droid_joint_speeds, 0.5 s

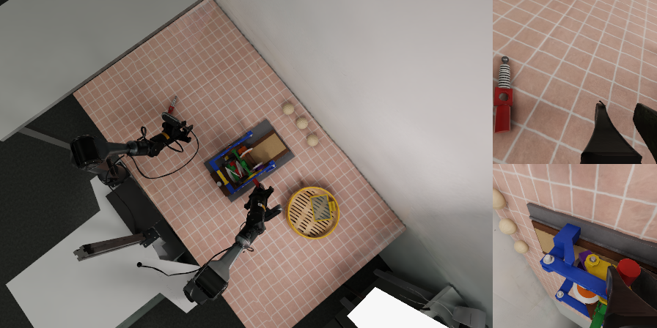R joints 10 108 -68 49 29 58, 442 -143 93, 46 45 -76, -87 5 -50, 18. L joints -16 94 -31 -48 -26 15, 371 266 64, 77 12 -63, 30 -94 18, 31. Camera 341 -178 1400, 9 11 -99, 78 -63 0

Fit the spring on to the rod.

[0.00, 0.00, 0.00, 0.00, 0.00, 0.00, 1.00, 0.08, -0.01, 0.15, -0.25, -0.16, 0.24, 0.69]
